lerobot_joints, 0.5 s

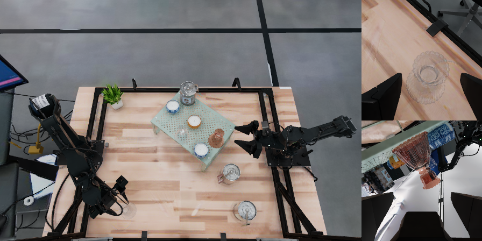R joints 16 11 5 5 28 28, 15 -214 228, 21 98 -2, -86 19 47, 80. L joints -58 71 28 -4 -13 -12, -248 259 98, -45 -53 -72, -76 65 0, 59. Camera -312 11 1056, 43 0 -90, 1 -100 0
{"right_j1.pos": 16.1, "right_j2.pos": 10.5, "right_j3.pos": 4.7, "right_j4.pos": 5.3, "right_j5.pos": 28.3, "right_j6.pos": 27.5, "right_grip.pos": 100, "left_j1.pos": -58.2, "left_j2.pos": 71.1, "left_j3.pos": 28.3, "left_j4.pos": -3.6, "left_j5.pos": -13.1, "left_j6.pos": -11.6, "left_grip.pos": 74}

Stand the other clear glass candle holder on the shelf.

{"right_j1.pos": 16.1, "right_j2.pos": 10.5, "right_j3.pos": 4.7, "right_j4.pos": 5.3, "right_j5.pos": 28.3, "right_j6.pos": 27.5, "right_grip.pos": 100, "left_j1.pos": -56.7, "left_j2.pos": 79.8, "left_j3.pos": 28.6, "left_j4.pos": 5.4, "left_j5.pos": -12.2, "left_j6.pos": -10.1, "left_grip.pos": 25}
